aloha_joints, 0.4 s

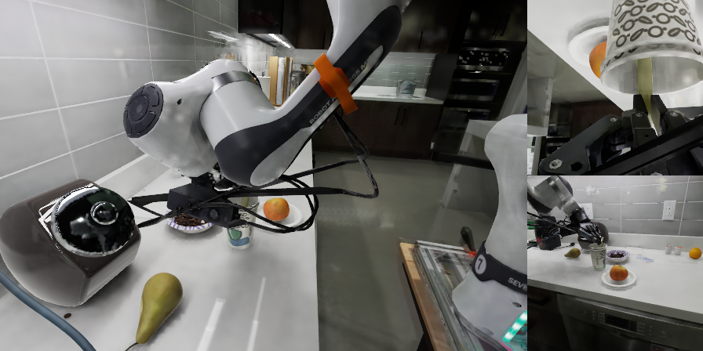R joints 21 22 -7 -112 -44 103 137, 543 -38 145, -13 -76 -64, 99 -16 0, 12. Camera 368 491 422, 22 -89 -40, -97 -26 4
[0.374, 0.376, -0.125, -1.952, -0.773, 1.789, 2.396, 0.14]

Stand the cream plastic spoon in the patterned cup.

[0.368, 0.361, -0.115, -1.962, -0.774, 1.789, 2.398, 0.00]
